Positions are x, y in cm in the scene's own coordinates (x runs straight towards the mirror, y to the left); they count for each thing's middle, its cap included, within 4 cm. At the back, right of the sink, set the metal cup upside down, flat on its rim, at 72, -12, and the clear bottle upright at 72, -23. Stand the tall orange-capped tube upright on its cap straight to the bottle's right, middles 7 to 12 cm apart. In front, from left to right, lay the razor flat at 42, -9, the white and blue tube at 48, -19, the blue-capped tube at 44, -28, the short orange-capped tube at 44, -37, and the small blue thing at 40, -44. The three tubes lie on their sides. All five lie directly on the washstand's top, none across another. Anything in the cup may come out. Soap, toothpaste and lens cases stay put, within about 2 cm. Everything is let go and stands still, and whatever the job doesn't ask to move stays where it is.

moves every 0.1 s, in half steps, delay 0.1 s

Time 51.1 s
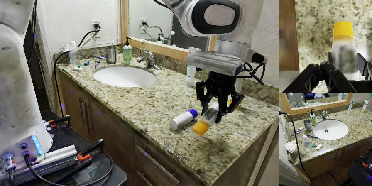C525 R555577368484597484439503579044e460461386

R502550494465498550490
R504552495468498549490
R509544498475498539490
R511544499482500528490
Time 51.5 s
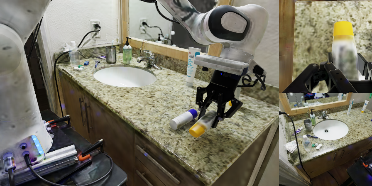C525 R554582367465588469437502578044e469472392

R508540500488500521490
R504534499493502519490
R502532499495502517490
R501526498498502514490
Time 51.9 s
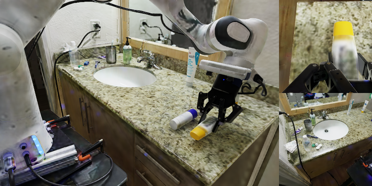C525 R555585367459584464437503578044e475480395

R500530500499502512490
R498532501501502511490
R495530503502502509490
R495526505504502509490
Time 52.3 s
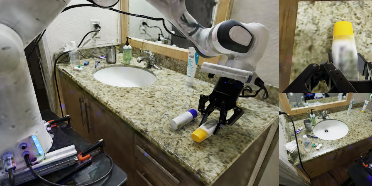C525 R556587367458583462437503577044e476482396

R495522505504502509490
R495520505504502509490
R495518505504502509490
R492518506504502509490
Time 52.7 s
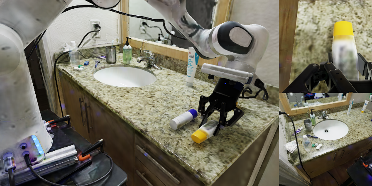C525 R556587367458583462437503577044e477483396

R492518506504502509490
R492520506504502509490
R492520506504502509490
R492520506504502509490
R492518506504502509490
R492518506504502509490
R495518503502502507490
R497514503503502505490
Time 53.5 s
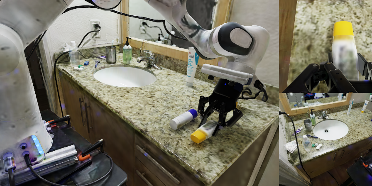C525 R555588367457582463437502578044e477484395

R497512503
R496512505
R496512505
R495512505503500505490
R497510503
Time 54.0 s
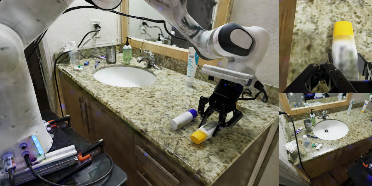C525 R555589367457582463437502578044e478484395

R497508503
R498506501
R498506501
R496506501
R496506501
R498506501
R498506501
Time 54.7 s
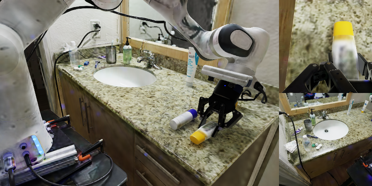C525 R555589367456582463437501578044e478484395

R498506501
R498504501
R498504501
R498504501
R498504501
R498504501
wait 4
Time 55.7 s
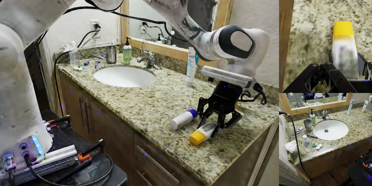C525 R555590367455582463437501578044e478485395

hold
hold
hold
R500498500502500501518
R502498501500500500518
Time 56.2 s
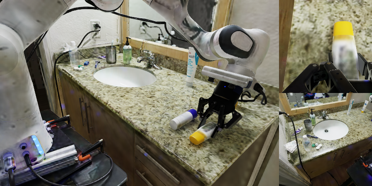C525 R555590367455582463437500578044e478485395

R508466508500500500518
R516436517500500500512
R517418536514498494500
R516412552527494487500
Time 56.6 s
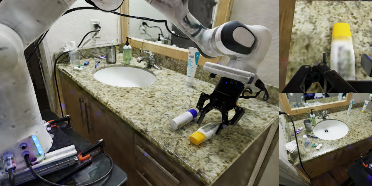C525 R557584369455582464437500578063e477483394

R509428573538492482500
R499446591543492479500
R493466600546490478500
R488482603544490477500
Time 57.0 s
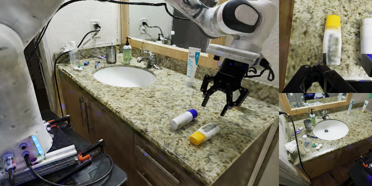C525 R561573380464590477433492574063e473476392

R485490604544490477500
R485492604542490475500
R483492603542490475500
R484492601542490475500
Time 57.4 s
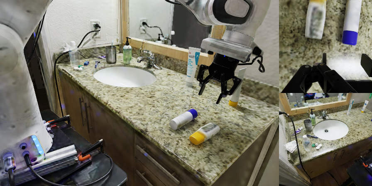C525 R562571396475597494427486567063e467469391

R482490601541490474505
R483490599541490472505
R483492599539490472507
R483492597539490472500
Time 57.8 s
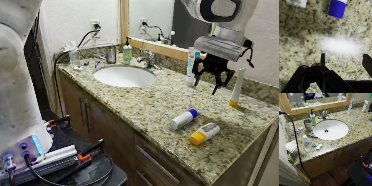C525 R564570411487598512421482559068e462463389

R484492595537490471500
R484490593538492469500
R485490589536492469500
R484492587536492469500
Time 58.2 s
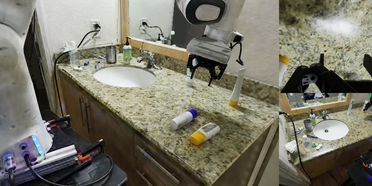C525 R565568428499595530416483551070e458459388

R485492583534492468500
R488494580534494468500
R489494578532494467500
R489496570528496468500
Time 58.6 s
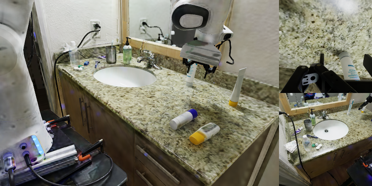C525 R565566442509588546411487544070e456458388

R488500544519498476500
R489502532514498479500
R492504523514500481500
R493504519511500482500
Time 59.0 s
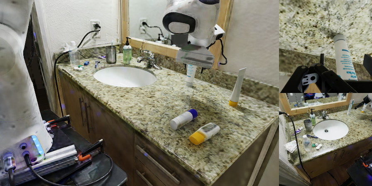C525 R566565455518579558408492539070e455457389

R492510512509502484500
R492512506506502487500
R493516502505504489500
R494520498503504490500
